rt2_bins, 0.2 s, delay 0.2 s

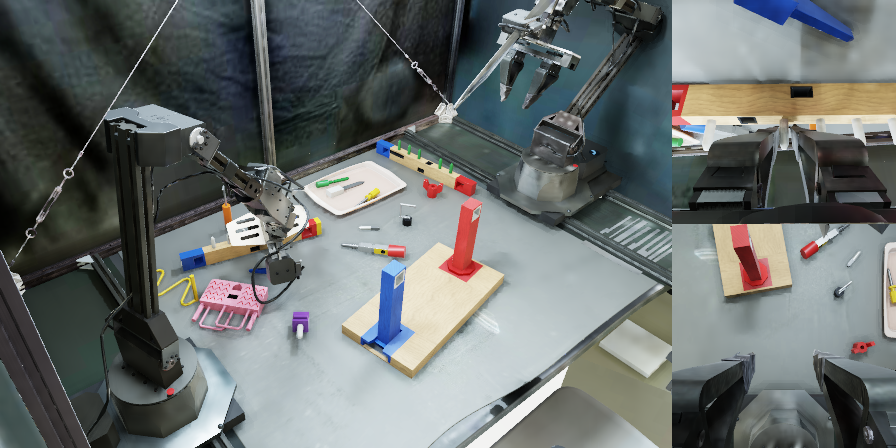R -1 -287 302, 0 44 -90, 100 1 0, 40. L 243 144 52, 68 -18 -71, 26 97 0, 8. Camera -573 586 755, 63 -49 -60, -62 -79 0

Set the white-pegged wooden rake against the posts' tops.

0 128 128 128 128 128 128 92 127 128 128 127 128 128 255
